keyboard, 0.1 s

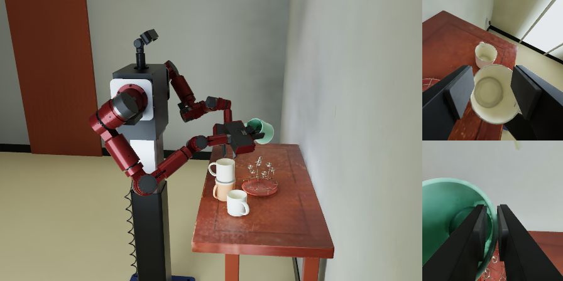R 210 530 1534, 92 1 40, 35 46 -81, 11. L 88 675 1662, 2 67 -74, -94 -23 -24, 44. Camera 904, 0 34 94, 100 0 0

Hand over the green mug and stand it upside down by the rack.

R> x11 L> a5 r10 s7 k4 q3 j7 x1
